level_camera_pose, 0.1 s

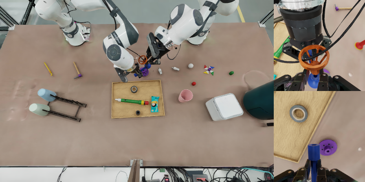R 5 780 424, 33 92 23, -52 -3 86, 14. L 47 683 446, -55 83 -5, -29 -13 95, 21. Camera 933, -2 94 34, 100 2 0
R501695356533592523448497586014 L512671362445583495471487595021

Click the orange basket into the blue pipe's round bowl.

R501695356533592523448497585000 L512674361444582494472488595000
